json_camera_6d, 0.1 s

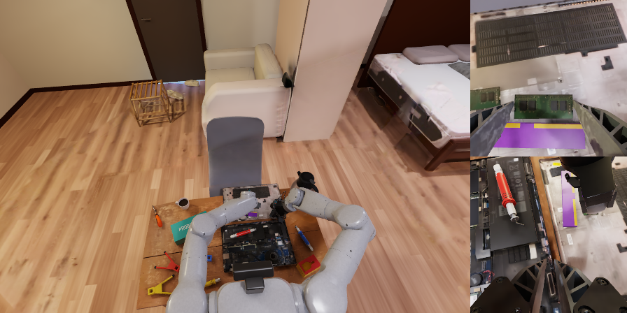R 203 340 1242, -46 53 71, 13 -75 65, 9. L 84 310 1342, 7 31 95, 99 5 -9, 69. Camera 1251, -3 -66 -75
{"right": {"position": [0.203, 0.340, 1.242], "rotation": [-0.877, -0.393, -0.278, 0.129, -0.748, 0.651], "gripper": 0.009}, "left": {"position": [0.084, 0.310, 1.342], "rotation": [0.077, -0.950, 0.303, 0.995, 0.053, -0.087], "gripper": 0.069}}

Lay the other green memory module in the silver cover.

{"right": {"position": [0.203, 0.340, 1.242], "rotation": [-0.877, -0.393, -0.277, 0.130, -0.749, 0.649], "gripper": 0.008}, "left": {"position": [0.087, 0.306, 1.351], "rotation": [0.084, -0.952, 0.294, 0.994, 0.059, -0.092], "gripper": 0.029}}
